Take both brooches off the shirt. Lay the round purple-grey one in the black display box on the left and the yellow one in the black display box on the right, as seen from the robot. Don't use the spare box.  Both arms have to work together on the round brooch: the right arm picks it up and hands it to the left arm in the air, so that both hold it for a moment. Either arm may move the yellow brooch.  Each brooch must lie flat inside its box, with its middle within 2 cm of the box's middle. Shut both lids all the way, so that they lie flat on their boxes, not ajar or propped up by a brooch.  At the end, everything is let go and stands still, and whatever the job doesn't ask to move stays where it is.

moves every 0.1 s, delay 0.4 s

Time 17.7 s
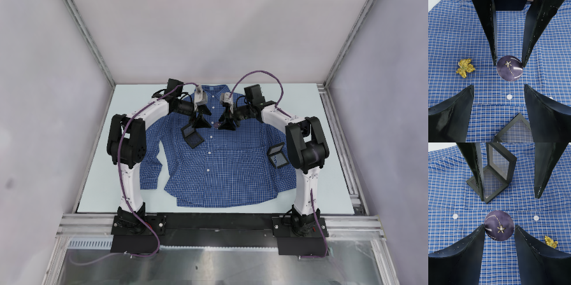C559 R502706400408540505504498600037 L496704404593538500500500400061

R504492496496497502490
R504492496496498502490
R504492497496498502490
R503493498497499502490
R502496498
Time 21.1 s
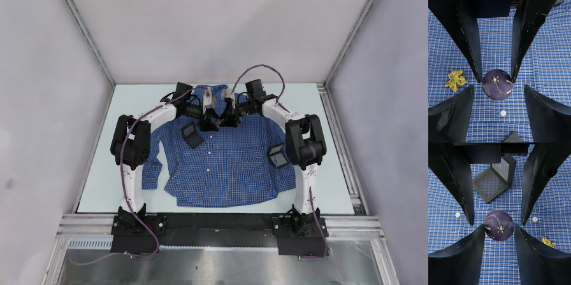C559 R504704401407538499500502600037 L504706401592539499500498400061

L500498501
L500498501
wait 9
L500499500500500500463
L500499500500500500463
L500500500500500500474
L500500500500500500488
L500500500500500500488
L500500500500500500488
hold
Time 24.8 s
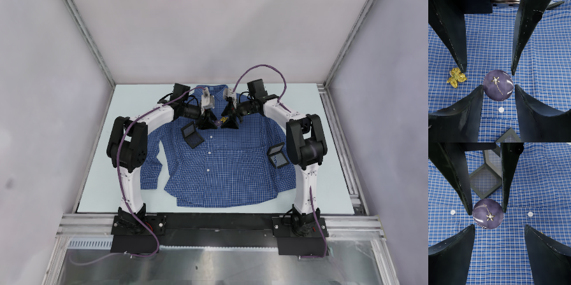C559 R506706404408540504505503600062 L501705399592538504504499400037

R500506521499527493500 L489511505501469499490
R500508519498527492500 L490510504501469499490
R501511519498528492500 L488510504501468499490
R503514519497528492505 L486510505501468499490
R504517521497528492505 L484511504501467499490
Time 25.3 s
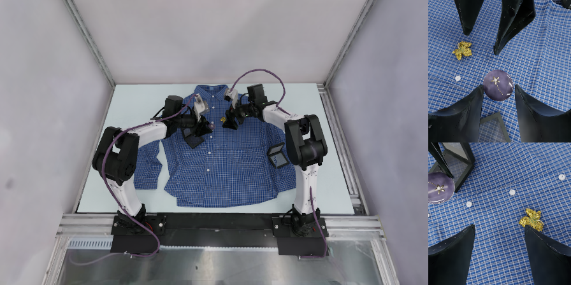C559 R509714412419551528537507593062 L495708397585540534538499407037

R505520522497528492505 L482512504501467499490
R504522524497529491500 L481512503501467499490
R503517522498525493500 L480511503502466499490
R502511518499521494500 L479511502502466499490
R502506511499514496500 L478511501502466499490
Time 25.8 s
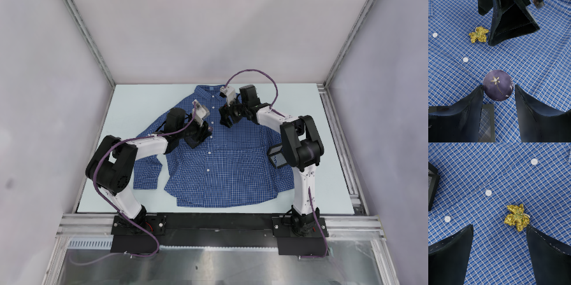C559 R510719418437561548563505577066 L492711395569541560566500425037

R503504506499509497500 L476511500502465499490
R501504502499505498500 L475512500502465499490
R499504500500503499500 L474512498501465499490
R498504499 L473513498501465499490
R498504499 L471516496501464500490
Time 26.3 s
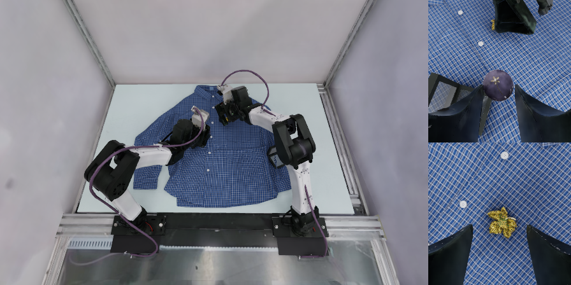C559 R511723424452565559578501562067 L489713393548541578585501447037

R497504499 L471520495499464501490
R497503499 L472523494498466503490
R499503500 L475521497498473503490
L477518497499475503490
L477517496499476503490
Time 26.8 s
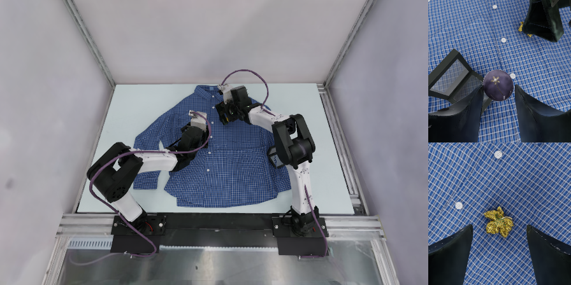C559 R511723424455566560580501559067 L485712392520538591598499479037

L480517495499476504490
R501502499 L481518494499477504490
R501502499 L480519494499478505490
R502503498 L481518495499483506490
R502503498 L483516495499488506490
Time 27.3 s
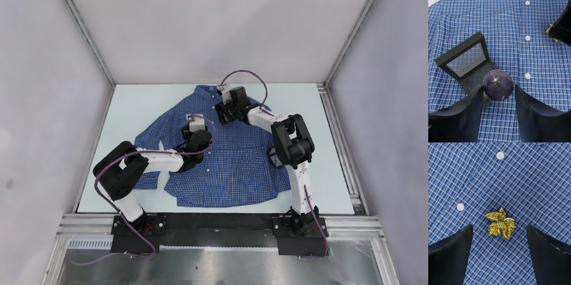C559 R510723424455566561580500559067 L481714391495538592600498506037

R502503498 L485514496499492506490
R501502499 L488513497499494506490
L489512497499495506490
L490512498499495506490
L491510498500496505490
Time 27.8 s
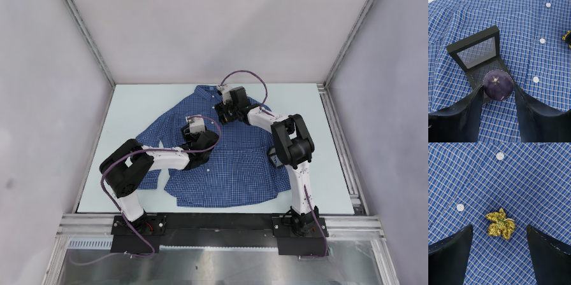C559 R510724424455566561580500559067 L478716390481539590597497522037

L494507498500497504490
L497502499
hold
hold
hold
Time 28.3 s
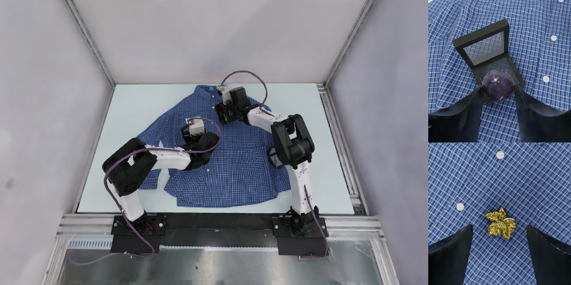C559 R510724424455566561580500559067 L476719390476539589597502526037

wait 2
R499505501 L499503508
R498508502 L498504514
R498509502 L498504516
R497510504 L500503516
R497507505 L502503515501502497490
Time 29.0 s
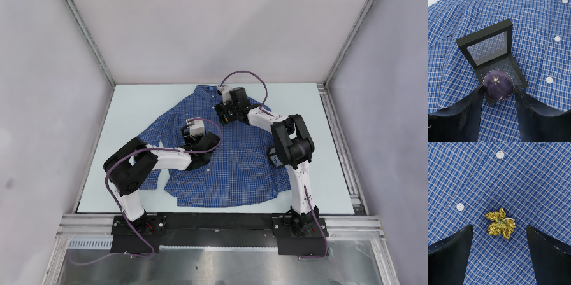C559 R510724424455566561580500559067 L475719389474538589596503527037

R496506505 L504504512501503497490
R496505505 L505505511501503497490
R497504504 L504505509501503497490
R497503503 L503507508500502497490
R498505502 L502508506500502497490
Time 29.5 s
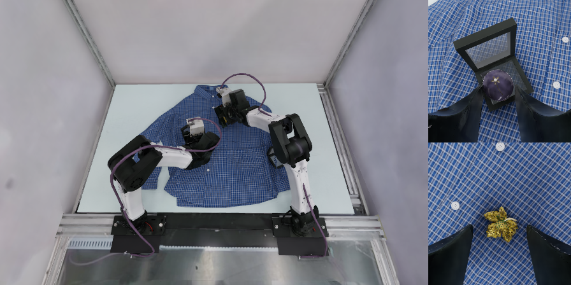C559 R510729424456567559581501559067 L474722392472538588596505528037

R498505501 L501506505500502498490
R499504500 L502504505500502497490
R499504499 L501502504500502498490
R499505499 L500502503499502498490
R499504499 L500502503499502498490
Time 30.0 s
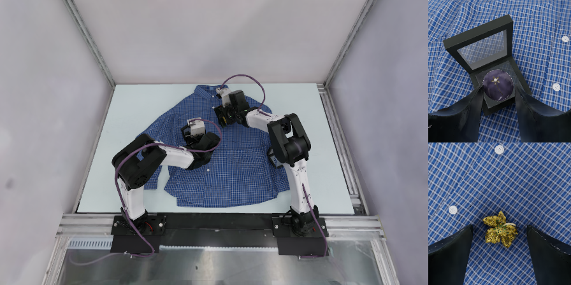C559 R510730425455566560580500559067 L475725393473538588596504528037

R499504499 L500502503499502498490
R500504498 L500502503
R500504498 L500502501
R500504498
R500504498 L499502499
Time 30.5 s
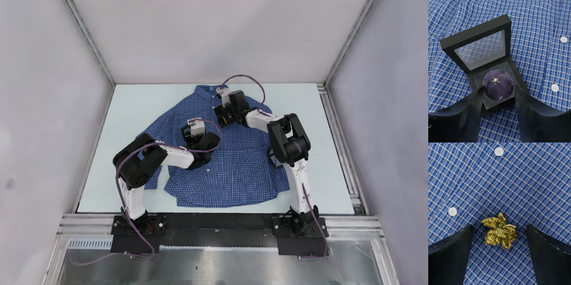C559 R510730425455565561580500559067 L475725394474538589596503528037

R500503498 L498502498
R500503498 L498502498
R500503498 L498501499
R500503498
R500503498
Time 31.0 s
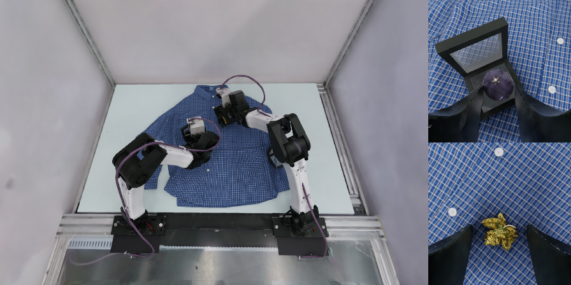C559 R510730426455565561580500559067 L476725395475539589597501526037

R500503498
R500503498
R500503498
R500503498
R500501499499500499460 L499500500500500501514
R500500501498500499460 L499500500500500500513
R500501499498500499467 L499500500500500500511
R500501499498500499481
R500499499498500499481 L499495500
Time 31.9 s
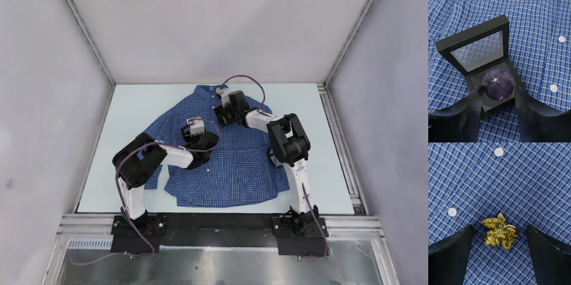C559 R509730426455564562581500559057 L476725394475539589597502526038

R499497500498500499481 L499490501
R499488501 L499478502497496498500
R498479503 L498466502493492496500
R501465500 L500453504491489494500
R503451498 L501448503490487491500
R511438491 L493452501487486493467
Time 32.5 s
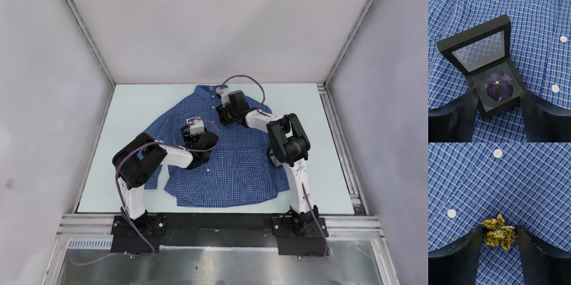C559 R509730426455565562581500559043 L475726394475539588596503526049

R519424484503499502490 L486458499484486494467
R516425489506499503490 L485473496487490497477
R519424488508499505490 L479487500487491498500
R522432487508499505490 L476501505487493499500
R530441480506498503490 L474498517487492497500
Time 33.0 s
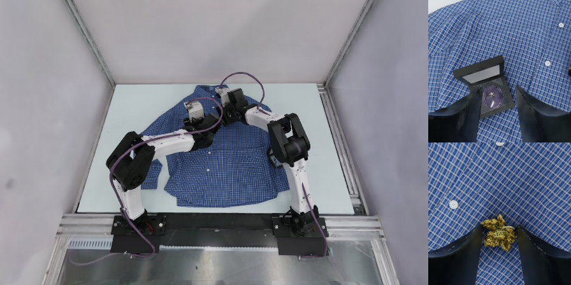C559 R511729422458571556581501559043 L476708399467548582592498538029

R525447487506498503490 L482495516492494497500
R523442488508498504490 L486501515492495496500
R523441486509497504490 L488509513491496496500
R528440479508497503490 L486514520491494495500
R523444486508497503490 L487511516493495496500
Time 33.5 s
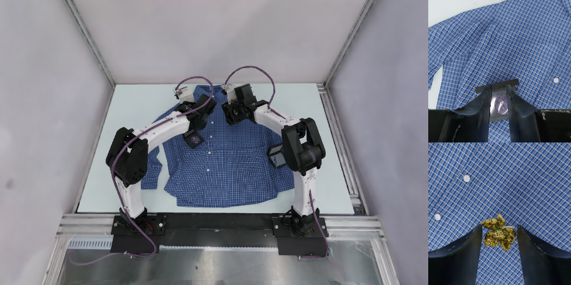C559 R517715414458572555581502558043 L467702405460558571587500550017

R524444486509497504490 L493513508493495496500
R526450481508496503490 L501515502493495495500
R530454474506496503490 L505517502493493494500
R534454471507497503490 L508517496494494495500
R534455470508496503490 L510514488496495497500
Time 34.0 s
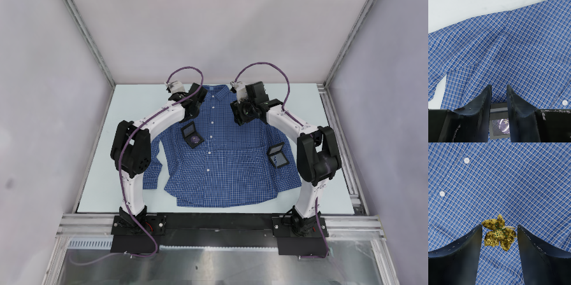C559 R525704407458571556581502558043 L459706412456565562583502556017

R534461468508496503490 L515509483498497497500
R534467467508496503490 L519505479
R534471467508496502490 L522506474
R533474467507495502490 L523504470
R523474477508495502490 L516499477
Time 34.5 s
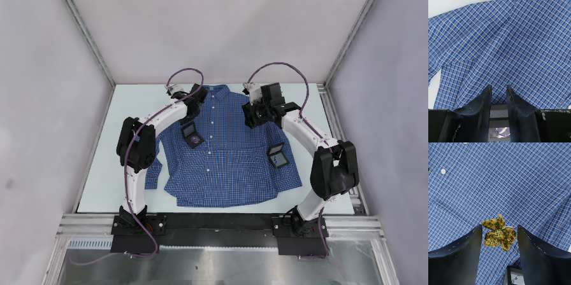C559 R536697397457571556581503558043 L460712412455570555579503561017

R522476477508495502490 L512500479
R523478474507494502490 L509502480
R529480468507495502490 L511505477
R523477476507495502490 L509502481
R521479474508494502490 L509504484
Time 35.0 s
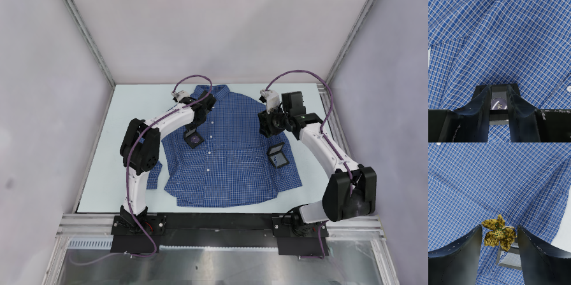C559 R549694385457570557582503558043 L468716405457572554580502560017

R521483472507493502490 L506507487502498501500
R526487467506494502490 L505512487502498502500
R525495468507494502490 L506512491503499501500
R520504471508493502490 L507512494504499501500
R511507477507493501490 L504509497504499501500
